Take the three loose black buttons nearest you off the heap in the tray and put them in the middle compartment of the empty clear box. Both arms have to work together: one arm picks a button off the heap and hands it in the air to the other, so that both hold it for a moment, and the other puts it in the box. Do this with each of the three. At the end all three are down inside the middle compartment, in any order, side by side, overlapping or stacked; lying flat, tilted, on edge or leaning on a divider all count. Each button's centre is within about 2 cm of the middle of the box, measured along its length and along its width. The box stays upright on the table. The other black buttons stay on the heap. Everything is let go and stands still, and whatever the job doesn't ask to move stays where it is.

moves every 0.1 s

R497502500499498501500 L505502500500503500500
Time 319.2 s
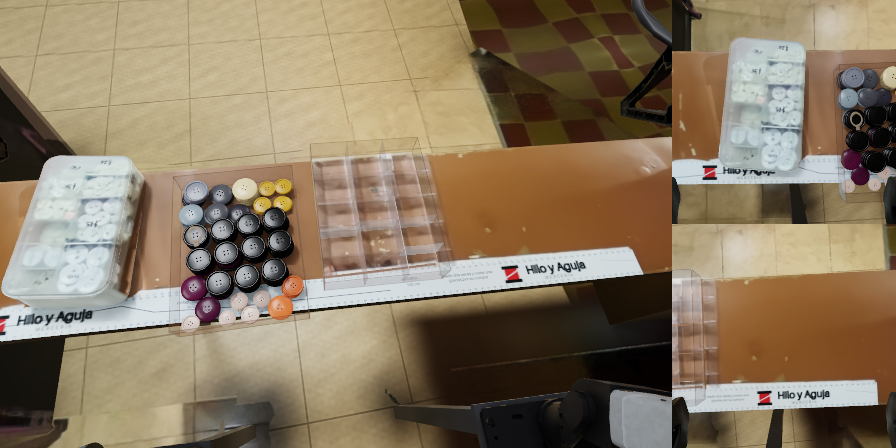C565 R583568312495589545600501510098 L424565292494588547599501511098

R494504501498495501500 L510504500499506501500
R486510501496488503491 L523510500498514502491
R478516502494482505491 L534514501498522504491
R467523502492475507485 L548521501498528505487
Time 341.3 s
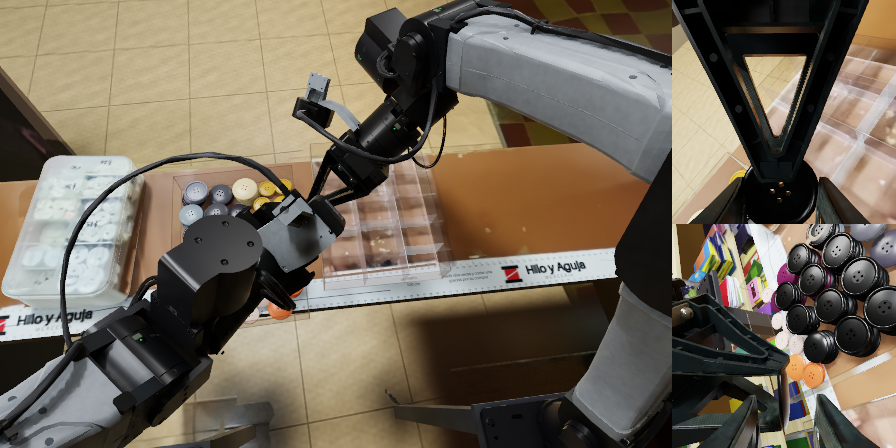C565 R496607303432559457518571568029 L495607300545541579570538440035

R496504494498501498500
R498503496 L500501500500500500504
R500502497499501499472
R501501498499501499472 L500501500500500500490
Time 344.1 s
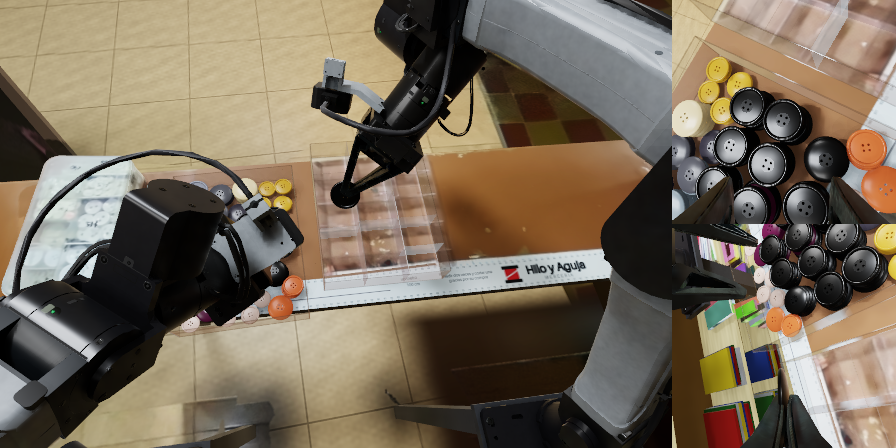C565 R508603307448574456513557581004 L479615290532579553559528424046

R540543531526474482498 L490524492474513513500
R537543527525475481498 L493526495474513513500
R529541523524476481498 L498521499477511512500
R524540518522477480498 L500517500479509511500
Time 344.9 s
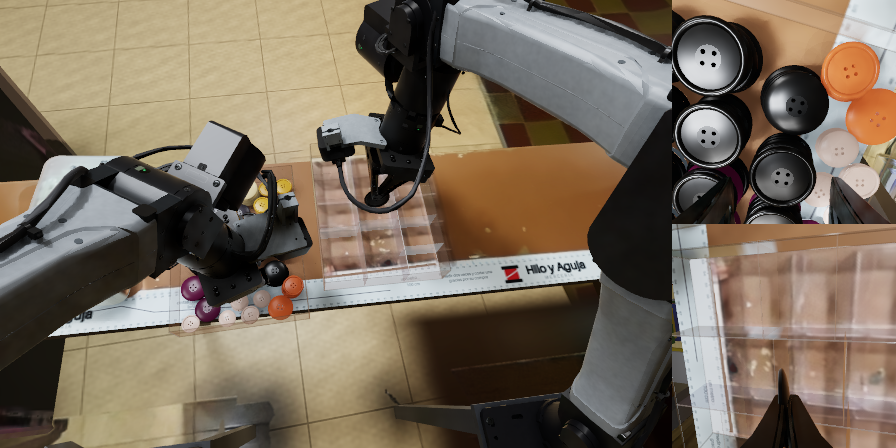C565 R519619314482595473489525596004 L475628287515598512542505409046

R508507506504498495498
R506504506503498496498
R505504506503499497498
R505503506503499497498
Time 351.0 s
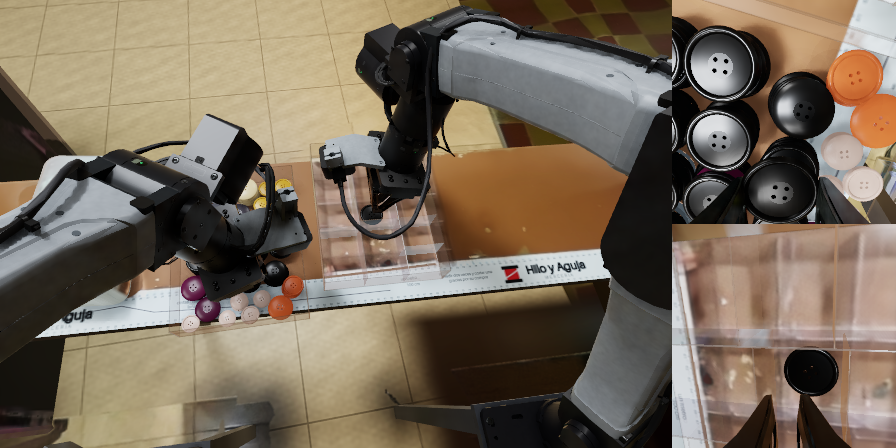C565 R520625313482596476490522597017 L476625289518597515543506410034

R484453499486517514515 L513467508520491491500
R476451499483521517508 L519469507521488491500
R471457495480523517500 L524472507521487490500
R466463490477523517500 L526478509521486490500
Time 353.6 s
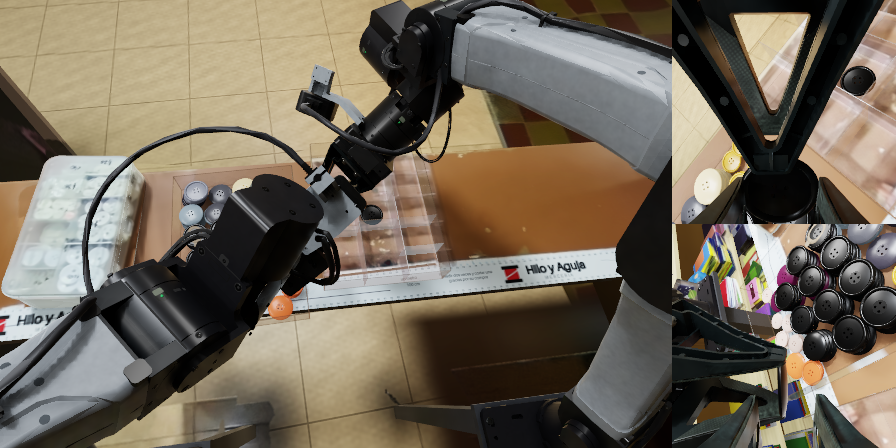C565 R497605304432559457519571568028 L495607300528562573570539440034

R492511490497501499500
R495507493
R497505494
R498503496498500499472
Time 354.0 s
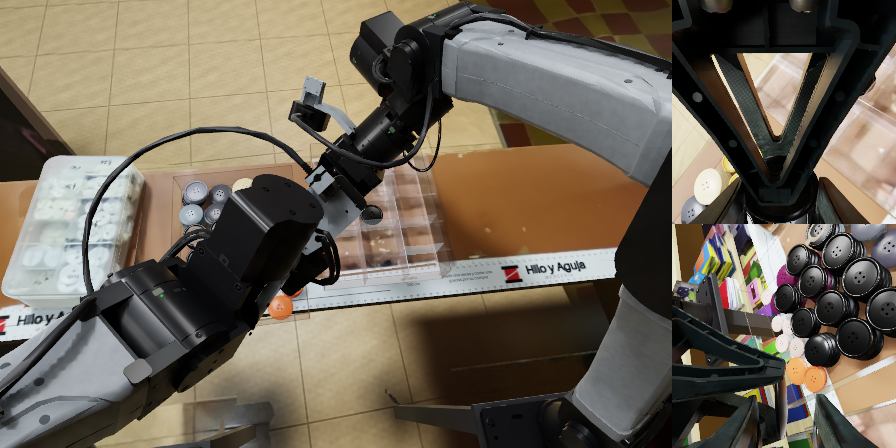C565 R495607302432559457520571567028 L495607300528562573570539440034

R499502496499500499472
R499502497499500500492
R499503497
R500503497
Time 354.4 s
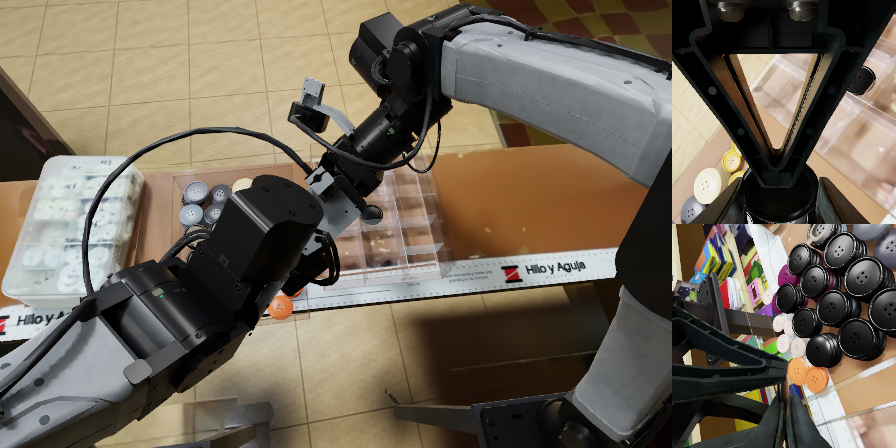C565 R495607302432559457519572567004 L495608300528562573570539440034

R500502498
R500502498
R500502498
R500502498
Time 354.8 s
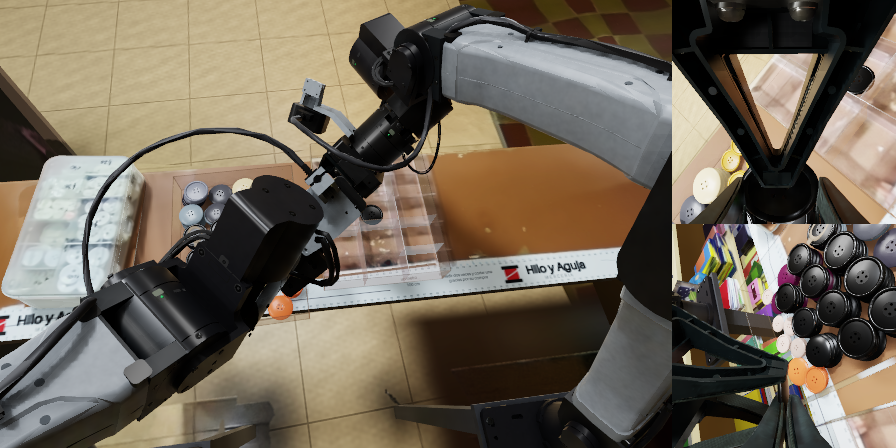C565 R495608302432559457519572567004 L495608300528563573570538440034

R500501498
hold
hold
L500499501500500500514
L500498501500500500513
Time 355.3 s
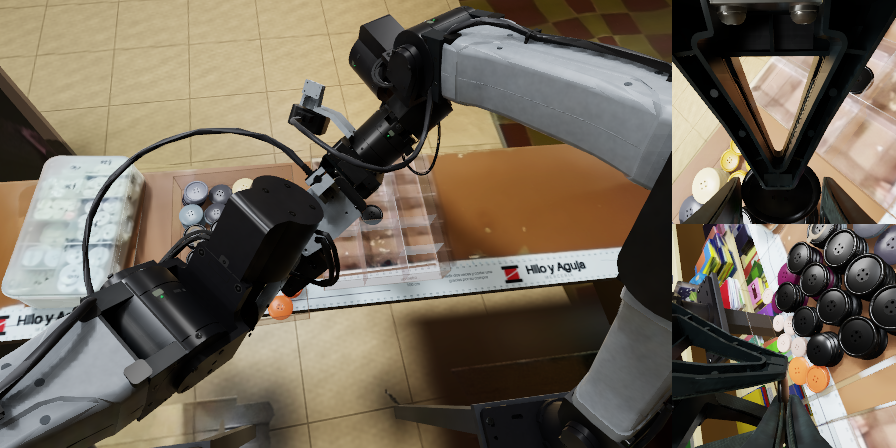C565 R495608301432559456520572566004 L495608300528563573570538440042

L500498501500500500508
R501499503 L501498501
R501499503 L501498501
R501499503 L500498501
R504498505 L498496497
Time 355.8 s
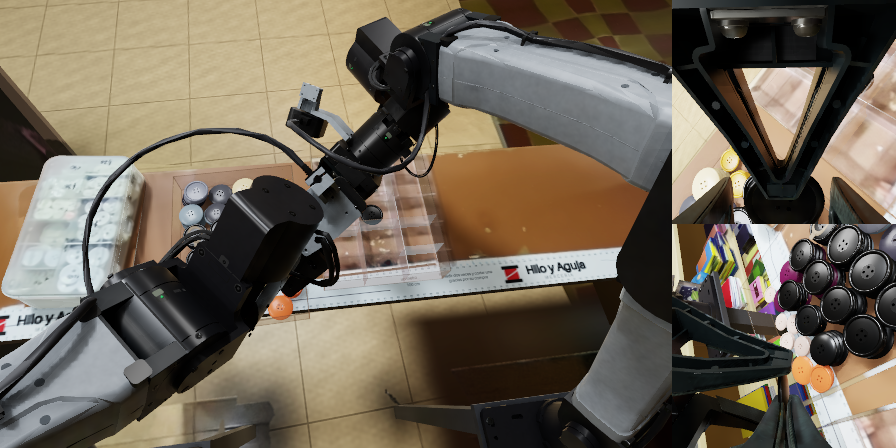C565 R494608300432559456520573566004 L495608300528563573570538440046

R506495507502499500498 L495494494499500500500
R515492512507494497498 L483494487493503502500
R523490521512490495498 L471496482488505505500
R533501532520485492498 L460503481484507506500
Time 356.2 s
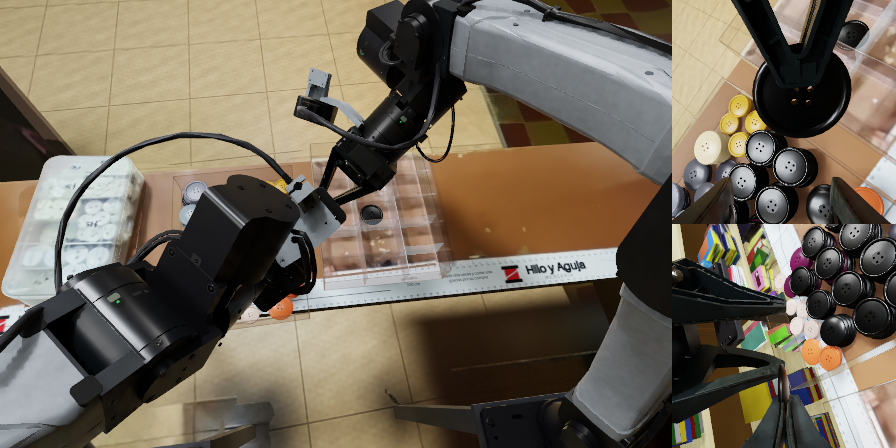C565 R499602301437562453519571568004 L487608294524573564567536435046

R539516536524480488498 L457508482482510506500
R543529535527477485498 L459519482479513507500
R544536534528475484498 L465526483478516506500
R541540529527474482498 L476530487478517506500
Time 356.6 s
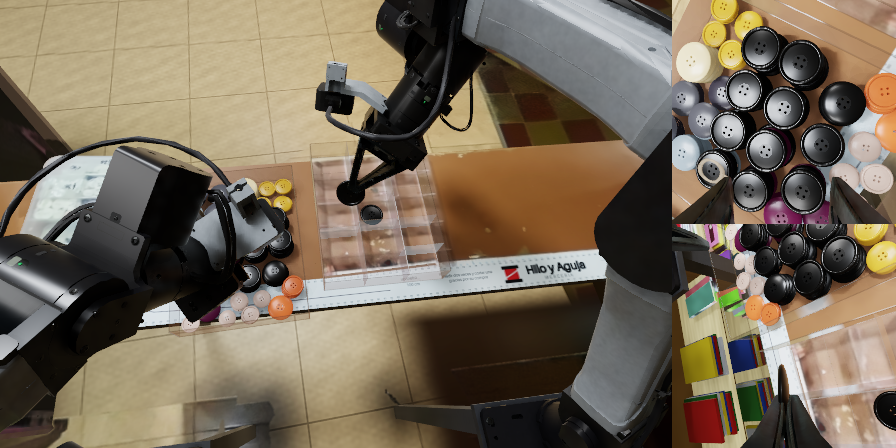C565 R510606309453578459511552585004 L470615288519589542560524423046

R537541525525474481498 L483534490477517506500
R528539521524475480498 L491531493479516506500
R523538516522476480498 L495527496481514505500
R518533508516481482498 L499519498487510503500
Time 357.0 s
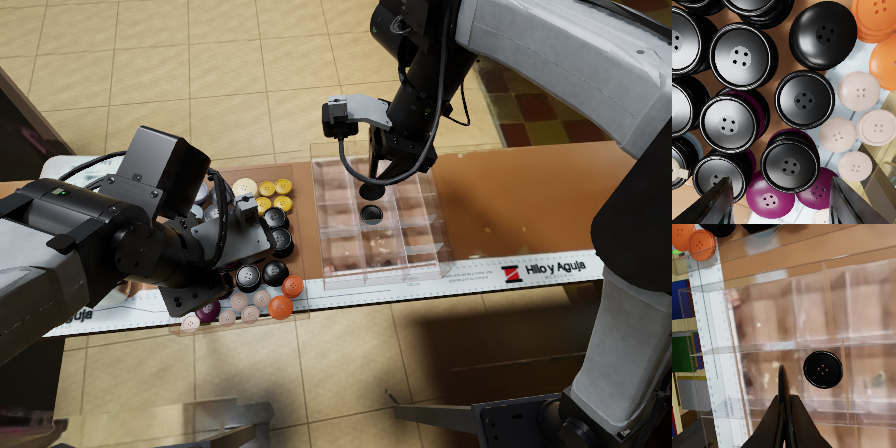C565 R517615314473592470497530595004 L466625285515597517547509412046

R514525505512485485498 L500513500493506501500
R511515506508491490498 L500507499496503499500
R509509505506494493498 L500504500497501499500
R507506504504496495498 L500503500
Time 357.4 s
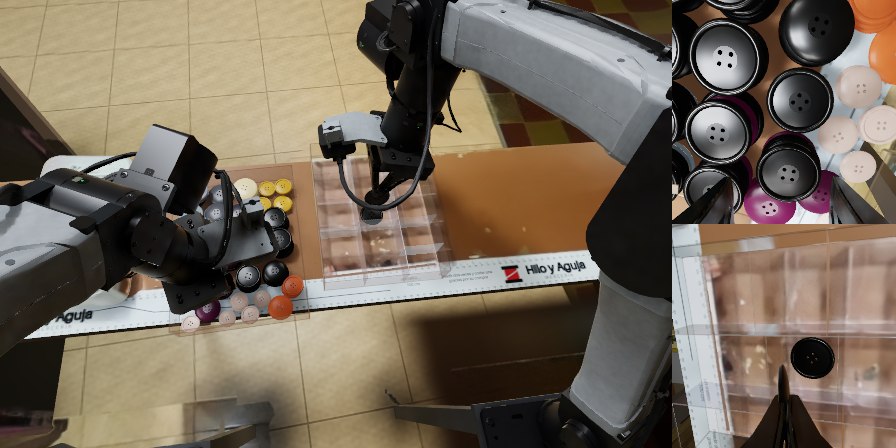C565 R519618315482595474491525596004 L466627285514598514543507410046

R505505504503497496498 L500503499
R504504503503498496498 L500503499
R503504503503498496498 L500503499
R503503503502498497498 L500502499
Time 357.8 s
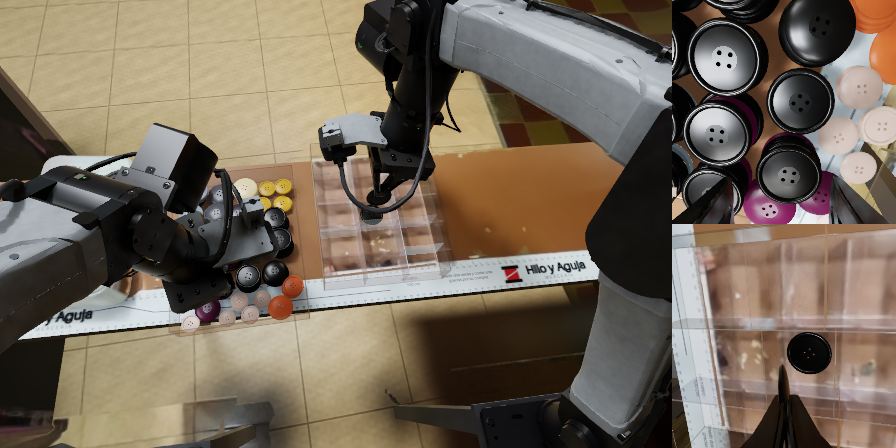C565 R520619315485596476490523597004 L466627285514598513543505410046

R502503502
R501502502
R500502501
hold
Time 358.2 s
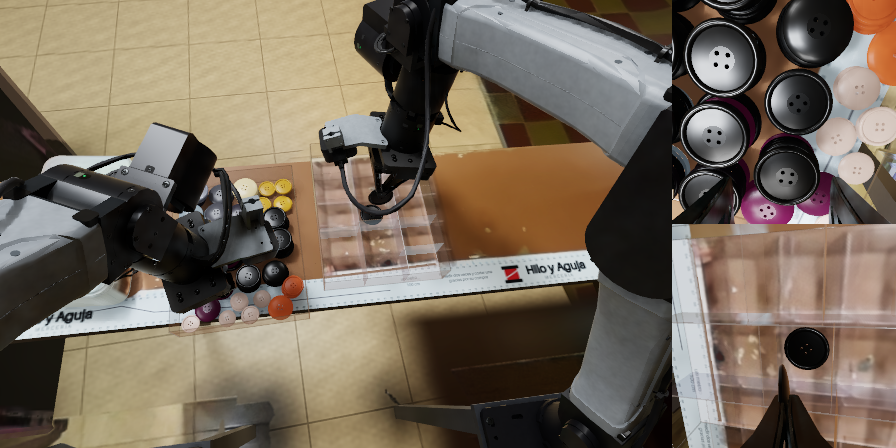C565 R521619316487596476489522597004 L466627285515598512543504410046

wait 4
R499507500 L499502499
R500513500 L500503499
R501519498 L499505498499500500500
R503522494 L499506498498500500500
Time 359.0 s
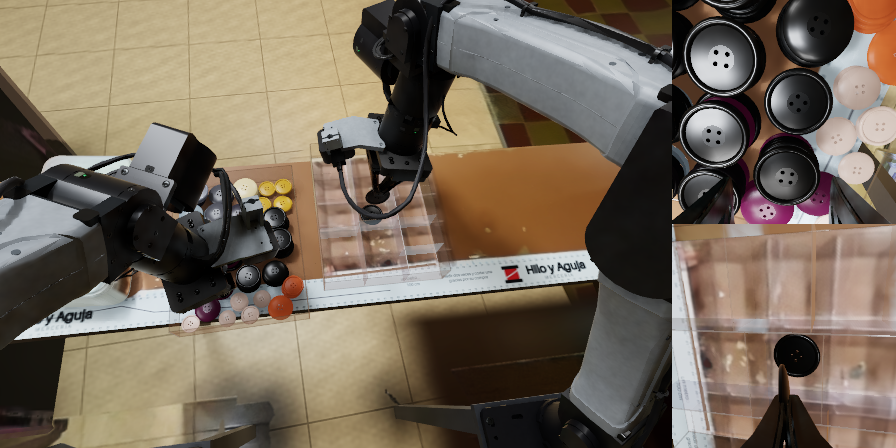C565 R520622317486597478489520597004 L466627285515598511544504410046

R503521494 L499507497
R503517494 L500506498498500501500
R502515494 L500506497
R502514495 L500507497498500501500
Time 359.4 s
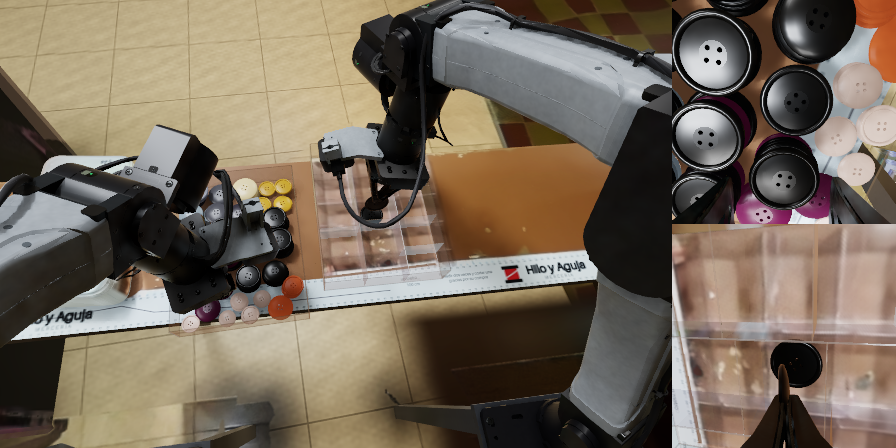C565 R520626316486597478489520597004 L466629285515598509544502410046

R502514495 L500507497498500501500
R502514494 L500508497497500501500
R502514494 L500508497
R502513494 L500507497498500501500
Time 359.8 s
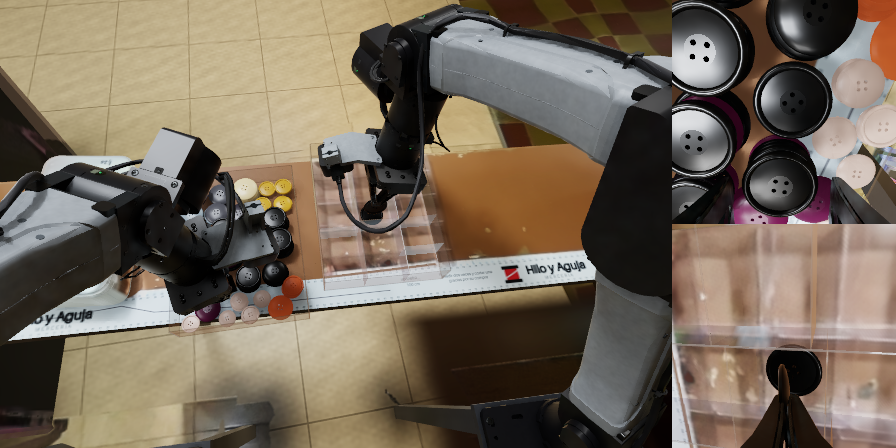C565 R520629316486597478489520597004 L465631284514599507544500410046

R502510494 L500505498
R501508494 L500504498
R501506495 L500503498
R501506495 L500503498
R502506495 L500503498
